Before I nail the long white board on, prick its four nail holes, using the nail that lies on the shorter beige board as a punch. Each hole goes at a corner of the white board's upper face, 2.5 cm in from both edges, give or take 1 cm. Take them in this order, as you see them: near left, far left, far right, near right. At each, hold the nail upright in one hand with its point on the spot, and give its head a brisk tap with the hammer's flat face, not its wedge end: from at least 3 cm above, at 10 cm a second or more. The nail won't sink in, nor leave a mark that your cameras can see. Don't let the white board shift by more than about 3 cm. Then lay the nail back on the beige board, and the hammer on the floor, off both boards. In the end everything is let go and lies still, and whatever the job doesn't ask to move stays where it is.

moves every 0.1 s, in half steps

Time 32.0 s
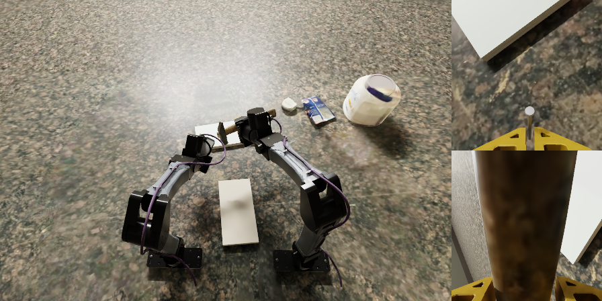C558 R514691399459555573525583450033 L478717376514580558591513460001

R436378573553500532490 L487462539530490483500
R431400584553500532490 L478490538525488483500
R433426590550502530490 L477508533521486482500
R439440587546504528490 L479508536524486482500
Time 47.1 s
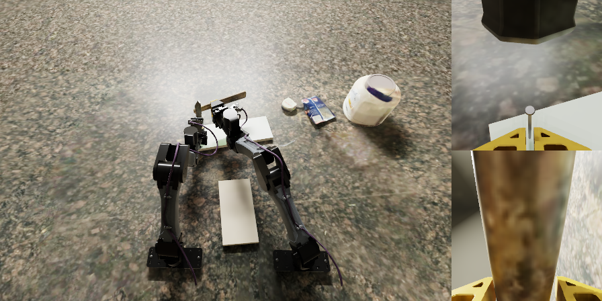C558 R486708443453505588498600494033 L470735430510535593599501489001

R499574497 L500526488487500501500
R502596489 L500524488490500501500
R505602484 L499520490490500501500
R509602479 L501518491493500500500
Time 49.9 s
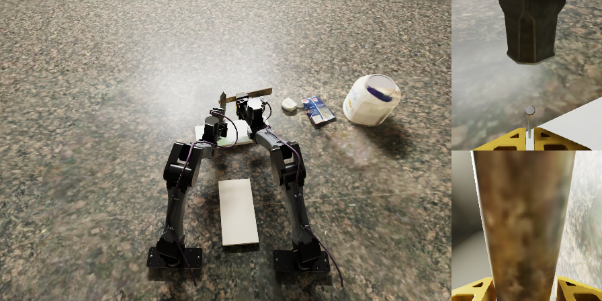C558 R518705452465513593499599486033 L498726435523534591597500475001

R576414492517506504490 L576472523511506498500
R560418489515504503490 L567468522514504497500
R564422489515504503490 L574466522514506497500
R571426489515504503490 L577468521512508496500
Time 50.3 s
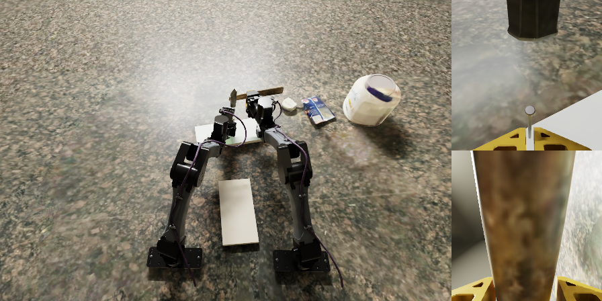C558 R530703454470512595498599487033 L509726437527535590596500471001

R558430487513502501490 L566468523512506496500
R567432488513504501490 L571468522512506496500
R573430490514506500490 L579470522512506496500
R559430486514504500490 L568470520512506496500
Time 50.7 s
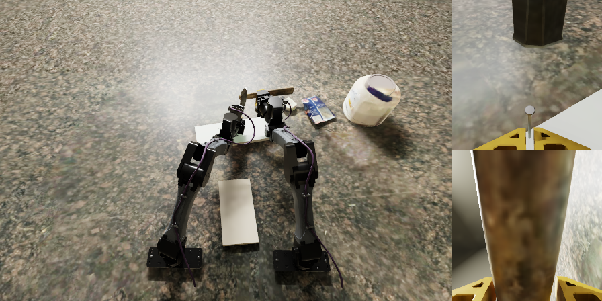C558 R542704455475512596497599487033 L520726439531534589594500467001

R564428486514504500490 L575472517511508498500
R570428488514506500490 L578472519509508497500
R555428488513504499490 L568470520512506496500
R563430488513504499490 L575472517512506496500
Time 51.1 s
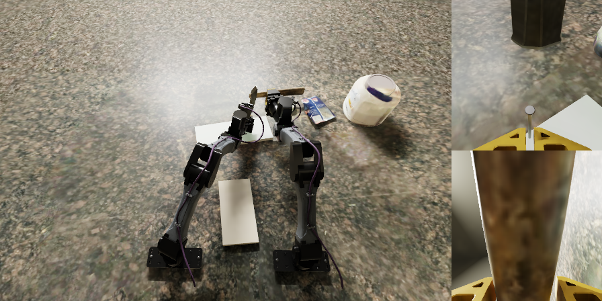C558 R554703456480511597496599488033 L531725441536534587592500462001

R570432488513504499490 L580476516509508497500
R556432486513502499490 L569474518509506497500
R556432484513504499490 L568474516509506497500
R553434477513504499490 L570476514509506497500
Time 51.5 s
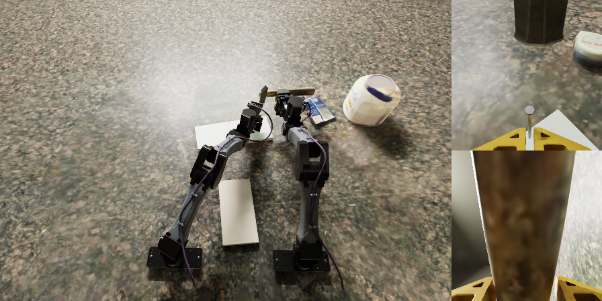C558 R565703456485511598496599488033 L542725444540533586591500458001

R536440473513502499490 L560484515509506497500
R523448472513500499490 L548496510509504497500
R506464473513498499490 L530510505507502497500
R491474473513496499490 L517512506509500497500
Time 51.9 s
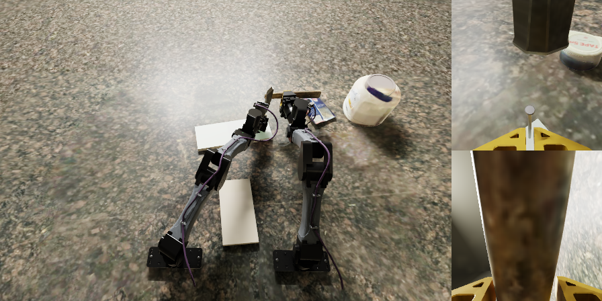C558 R571706454487511599495599488033 L548729444542534584590500456001

R486474474513496499490 L510504507509500497500
R485472479513496499490 L510494507513500494500
R486470481513496499490 L512482508514500493500
R486472484513496499490 L512478510515500491500
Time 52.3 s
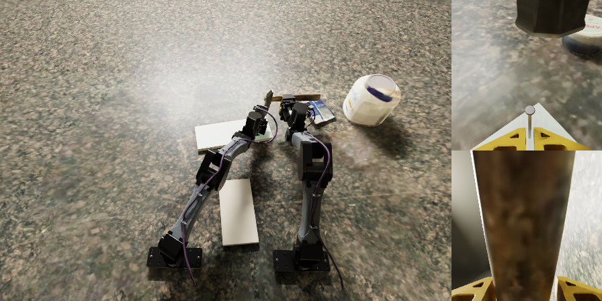C558 R571708453487509599495599490033 L548734444541537583590500455001

R486480484511496498490 L512480510517500492500
R485486486508496498490 L512478510517500492500
R487494487506496499490 L512474510518500490500
R487502487 L512478510517500492500
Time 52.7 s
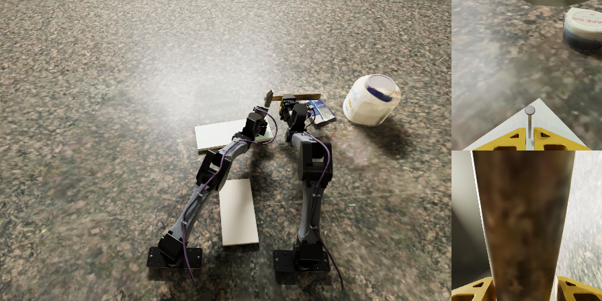C558 R571706452487506599496600493033 L548735444541537583590500456001

R487506487 L512480510517500492500
R486508489 L512480508516500494500
R486508489 L512480508514500493500
R486508489 L512480508513500494500
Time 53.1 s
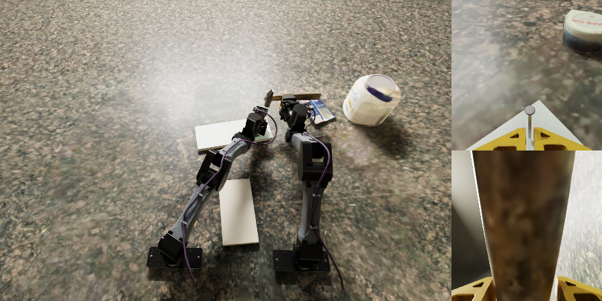C558 R571706452487505599496600494033 L548735444542536584590500456001

R488510490 L510480507514500493500
R488510490 L510480507513500494500
R489508491 L510480507513500494500
R493500493 L508480505510500495500
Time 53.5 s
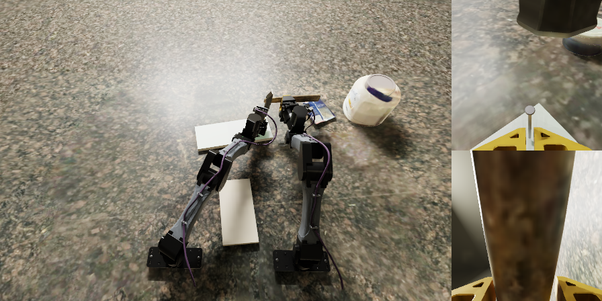C558 R570708451486507599496600493033 L548735445542533585590500456001

R496492495 L508480503509500497500
R497488498 L505480503507500497500
R497486501 L503482502
R497486501 L501484503
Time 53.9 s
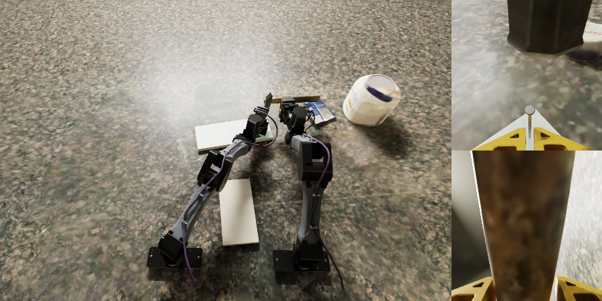C558 R570709451486506599496600493033 L549734445542531585590500455001

R497488501 L500488504
R498488499 L499490502
R500488500 L499490502
R500490500 L499494502
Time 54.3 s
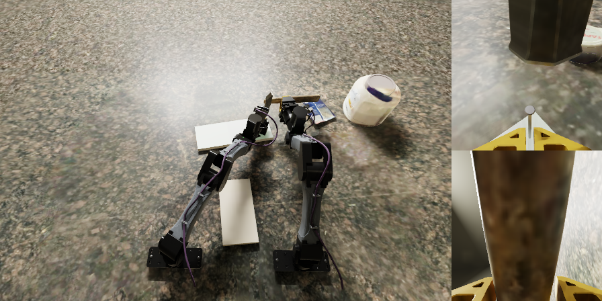C558 R570709451486506599496600493033 L549734445542530586590500456001

R498490499 L499494502
R500490500 L499494502
R500490500 L499494502
R500490500 L499494502
R500490500 L499494502
R500490500 L499496502
R500490500
R500492500
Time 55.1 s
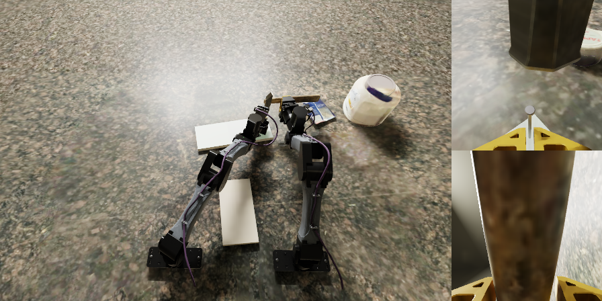C558 R570708451486506599496600493033 L549733445542529586590500456001

R500492500
R500496500
hold
hold
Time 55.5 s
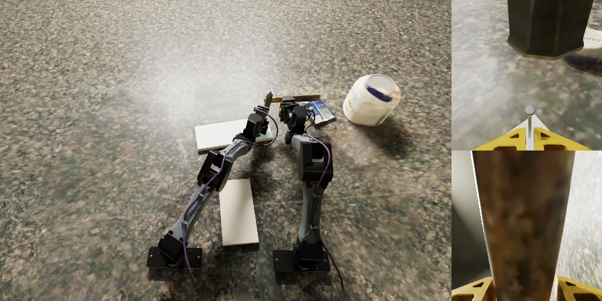C558 R570707451486506599496600494033 L549733445542529586590500456001

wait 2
R492494497 L497520493491500506500
R487486494 L493540488484500511500
R489486495 L491542487482500510500
R492490495 L493536488485500509500
R497532498 L495528490488500507500
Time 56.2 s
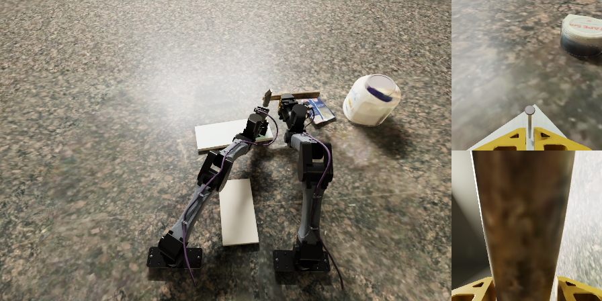C558 R568703451485503599496600496033 L549735445542533585590500456001

R503576499496502500490 L495528490488500507500
R506610499493502500490 L494528491488500507500
R504612500493502500490 L494528491488500507500
R505644496488502500490 L494526491490500505500
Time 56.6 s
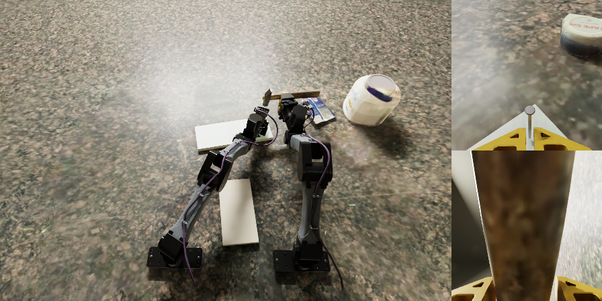C558 R568703450485499599496600501033 L549735445542533584590500456001

R506644494486504500490 L494526491491500506500
R506660487484504499490 L495524492492500505500
R505668484486502500490 L497520493492500505500
R504644486488502500490 L497520493492500505500
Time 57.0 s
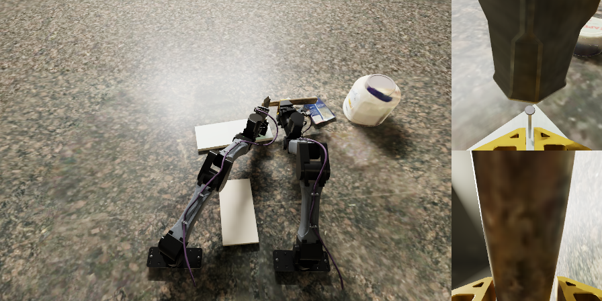C558 R568714449485500599496600499033 L549735445542534584590500456001

R505628489487502501490 L497518493493500503500
R506574494487502501490 L496518495493500503500
R504528500490502501490 L494518494493500503500
R504500505488502500490 L496518495493500503500
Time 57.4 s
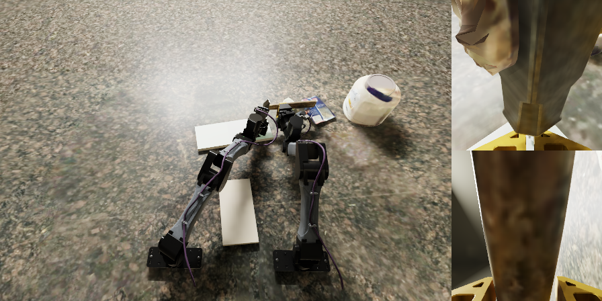C558 R568717449485501599496600499033 L549735445542534584590500456001

R506496506488502500490 L497518493493500503500
R506468506490502501490 L498510496496500502500
R505440508493502500490 L499504497500500500500
R505420510496502500490 L500496500503500499500
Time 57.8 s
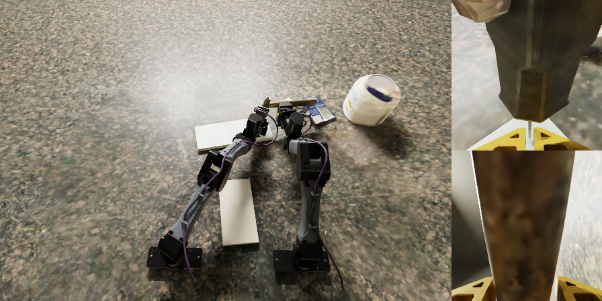C558 R568712449485504599496600495033 L549735445542534584590500456001

R505432510 L500496500
R508426517 L501466503507500497500
R512428522493502500490 L503436507510500495500
R519444515490502501490 L505418489510500495500
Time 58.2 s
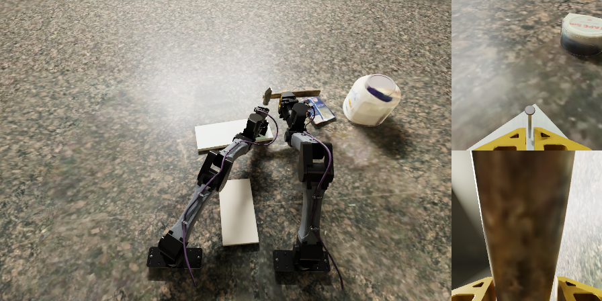C558 R568699451485502599496600497033 L549735444542534584590500456001

R528454501491502499490 L510400470509500494500
R528476468493502500490 L516402446512500493500
R531496441493502500490 L528402430516500489500
R533516438490504501490 L531404441521500485500
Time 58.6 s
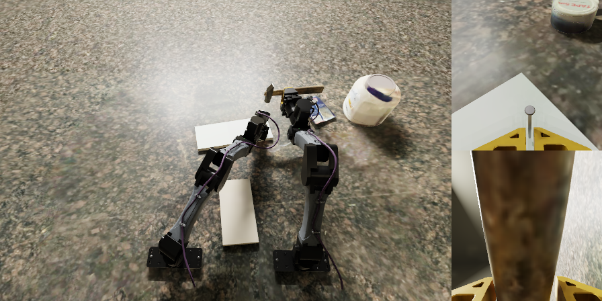C558 R569692445484504599496600495033 L549735434540542581589502455001

R532522435493504500490 L532402447526498481500
R529516433 L526402452527496480500
R521520435 L517410466526496479500
R515516443 L518416476526496479500
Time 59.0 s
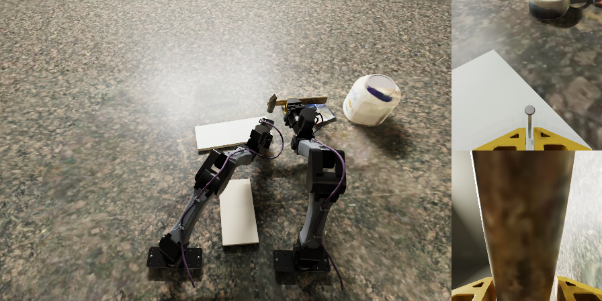C558 R571695434485508598496600491033 L552735423540542581589503454001

R510524466507502500490 L517430496526496479500
R509538479506502499490 L511440505525496480500
R509542489 L511446509522498481500
R510548495 L510452511522498481500
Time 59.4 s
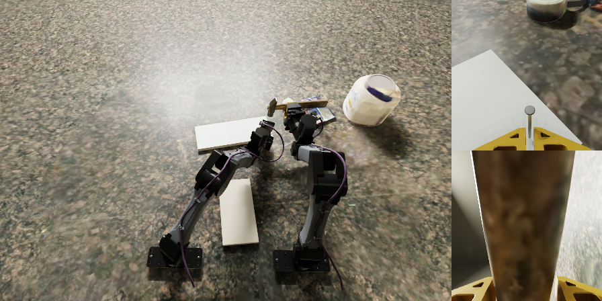C558 R570696430484505599496600495033 L552735422541540582589502455001

R509554497 L511458512521498482500
R510562499 L511466509520498484500
R509572501493502500490 L509476508517498485500
R509580501490502501490 L509482508516498486500
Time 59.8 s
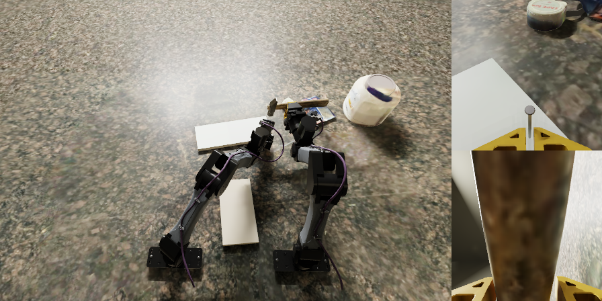C558 R570694429484500599497600499033 L552733423541537583589502455001

R509588504490502501490 L507490507515498488500
R509596504487502501490 L508496505513498487500
R509600504486502500490 L508500505513500487500
R509598504483502501490 L507500504512500489500
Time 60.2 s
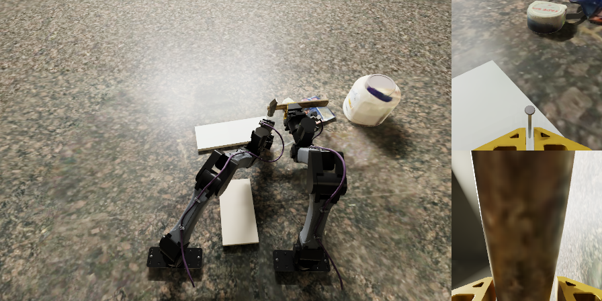C558 R570695429484499599497600501033 L552733423541536584589501455001

R509592504484502502490 L507498504512500489500
R509588504486502500490 L507494504512500489500
R509588504486502500490 L507494504512500489500
R509590504484502502490 L507494504512500489500
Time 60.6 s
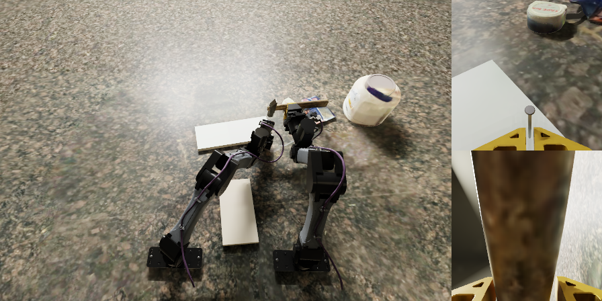C558 R570697429484498599497600501033 L553734423541535584589501455001

R509586504483502501490 L508494503511500490500
R508566503486502500490 L507488504511500490500
R509534501493502500490 L507480504510500492500
R508508503 L505482503509500494500
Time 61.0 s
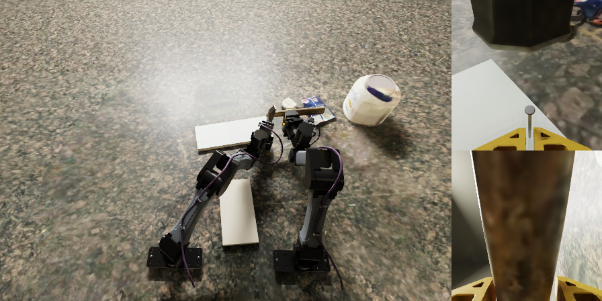C558 R571707429485505599497600494033 L553734424542531585590500456001

R506498502 L503484502505500496500
L504490500
L503496499
hold
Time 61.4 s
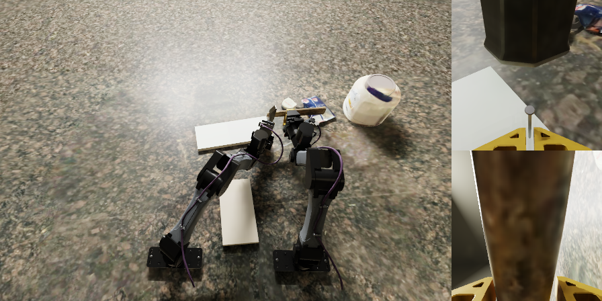C558 R572707429485505599496600494033 L553733424543529585589499455001

hold
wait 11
R500492500 L496518495494500506500
R503484499 L492536490485500512500
R503484499 L492538490485500512500
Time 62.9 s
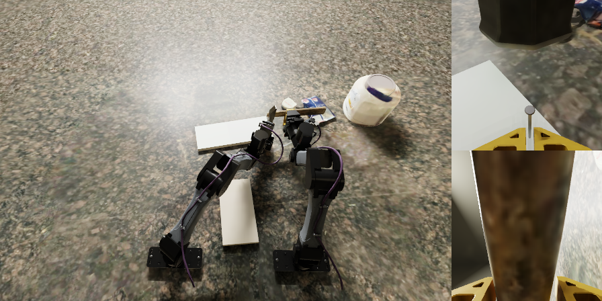C558 R572707429485505599497600494033 L553735423542532585590500456001

R501486498 L494532491486500510500
R501516498 L494524494490500508500
R503546499 L494524494490500508500
R503574499 L494524494490500508500
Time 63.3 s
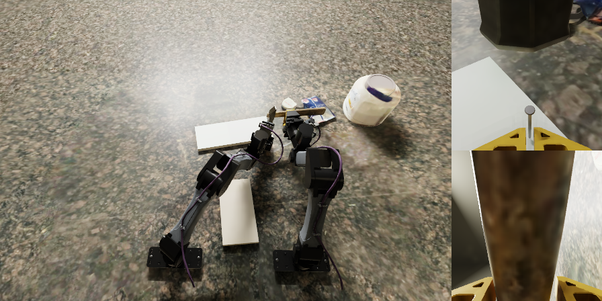C558 R572710429485505599497600494033 L553735423542533585590500456001

R501570498 L494524494490500508500
R501568491 L494522494491500506500
R501554484 L496518495491500506500
R500578478 L496516495494500506500
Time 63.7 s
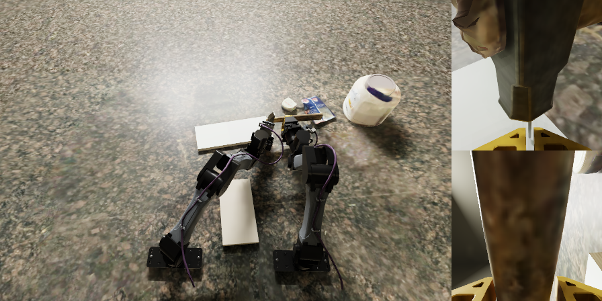C558 R572717429485501599496600498033 L553735423542533585590500456001

R501584477 L496514495495500504500
R499554483486500500490 L496514495495500504500
R500526488477500499490 L496514495495500504500
R500500496474500500490 L496516495495500504500
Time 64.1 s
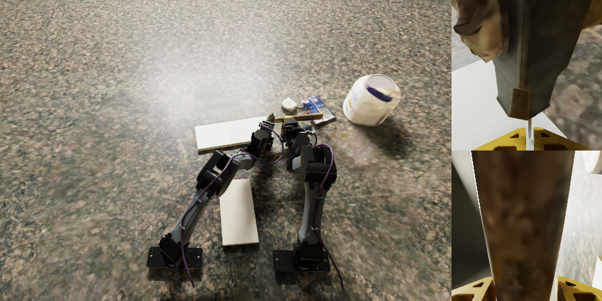C558 R572717429485495599496600505033 L553735423542533584590500456001

R500496496474500500490 L496514495495500504500
R500466496479500499490 L498508496499500502500
R500436496485500497490 L498500499500500500500
R500406496491500499490 L500494500504500498500
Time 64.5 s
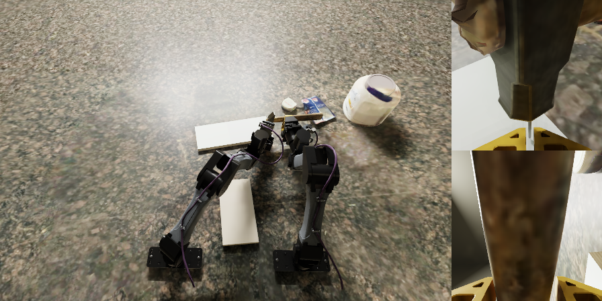C558 R572716429485505599496600494033 L553735423542533585590500456001

R500406496 L502492501
R508390491 L499476497
R516384489 L497460493
R522376474489498495490 L489438481499502502500
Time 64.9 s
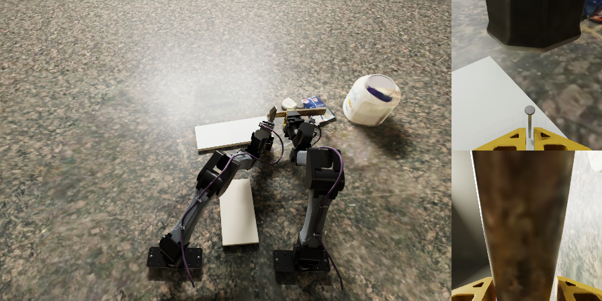C558 R573706429486508599496600491033 L553735423541535584590501456001

R526364460482494491490 L483418468493502503500
R518370438473490487490 L477404454491504506500
R507390423468488484490 L478390453492506505500
R496434436472488489490 L490396467499506497500
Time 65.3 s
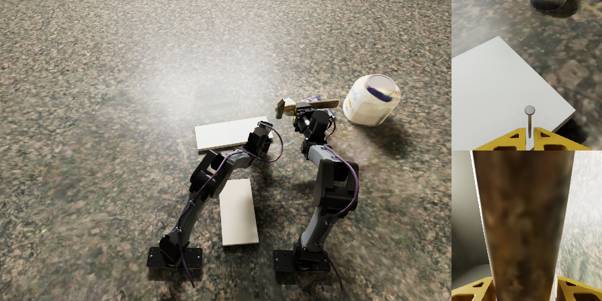C558 R577688422485518597503598483033 L547730416538547579589503455001

R486474426464486489490 L491402463499508497500
R486498415457486489490 L488416452496510500500
R489502424460488491490 L489434457497510498500
R490486413464488489490 L490426453497510498500
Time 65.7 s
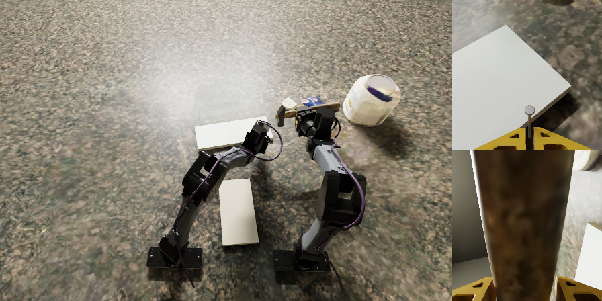C558 R577689413483536592509593465033 L543726409535556575589505455001

R486480403465488487490 L490424449498512496500
R485478416472488492490 L493430455500512496500
R483480408470488490490 L495426452499512494500
R484488404467488488490 L494430446498514496500
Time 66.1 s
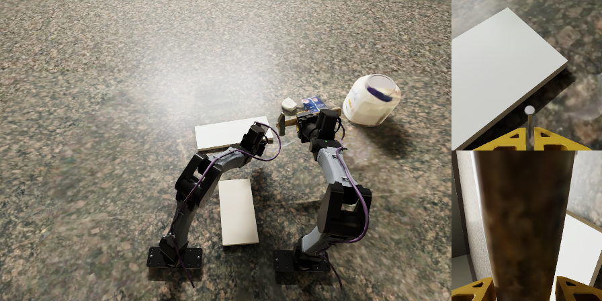C558 R576689402482550585516587453033 L538723402533563570588506453001

R486492415470490490490 L497438453498512496500
R486494408468490491490 L495440449498514496500
R484500399464490489490 L491444444495514497500
R486498410469492489490 L494450451498514496500
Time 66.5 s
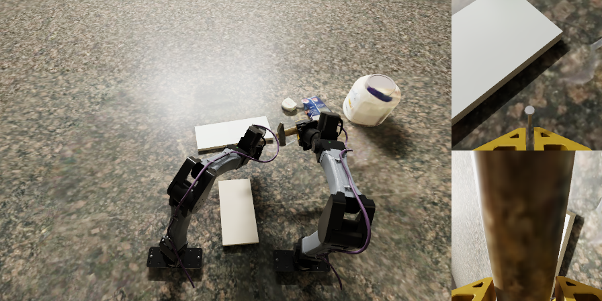C558 R574691392481562576523578442033 L533721394531570564587506451001

R486502400464490489490 L493448448497514498500
R485508395463490488490 L491450444497514498500
R485506405466492490490 L494454451498514496500
R485514395463492488490 L491456447497514498500
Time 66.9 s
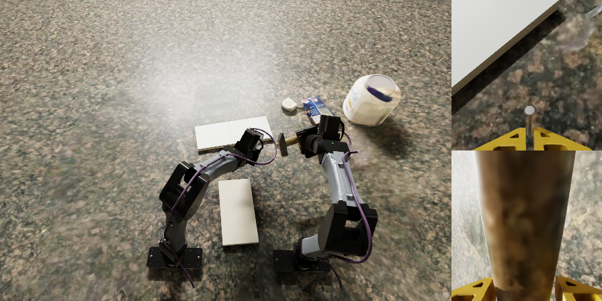C558 R574693383483573567529568433033 L529720386529576558586506449001

R481520390458490487490 L491458444494514498500
R479516400463490491490 L494462451497514498500
R480520392460490488490 L491464447495514497500
R482526384457490486490 L487468442494514498500
